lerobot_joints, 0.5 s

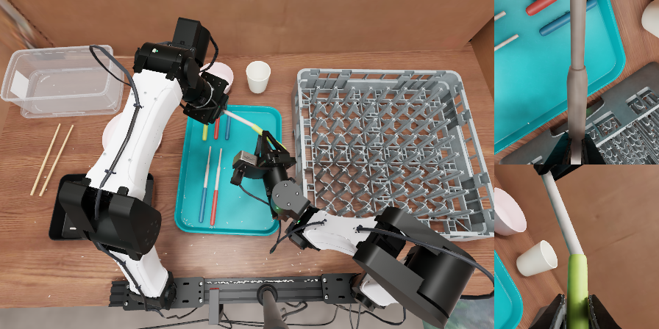R joints 49 98 29 68 39 -61, 351 -11 196, 98 18 0, 8 -46 88, 13. L joints -16 114 113 -72 15 -75, 418 91 216, 20 -33 -92, 81 -48 35, 8. Camera 70 35 793, 33 0 -94, -2 -100 -1
{"right_j1.pos": 48.7, "right_j2.pos": 98.4, "right_j3.pos": 29.0, "right_j4.pos": 67.5, "right_j5.pos": 38.7, "right_j6.pos": -61.2, "right_grip.pos": 14, "left_j1.pos": -15.9, "left_j2.pos": 113.8, "left_j3.pos": 113.1, "left_j4.pos": -72.0, "left_j5.pos": 14.7, "left_j6.pos": -75.3, "left_grip.pos": 9}

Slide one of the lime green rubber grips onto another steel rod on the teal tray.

{"right_j1.pos": 49.0, "right_j2.pos": 98.6, "right_j3.pos": 29.0, "right_j4.pos": 70.1, "right_j5.pos": 37.6, "right_j6.pos": -79.2, "right_grip.pos": 0, "left_j1.pos": -16.0, "left_j2.pos": 114.3, "left_j3.pos": 112.4, "left_j4.pos": -74.1, "left_j5.pos": 14.6, "left_j6.pos": -78.2, "left_grip.pos": 0}
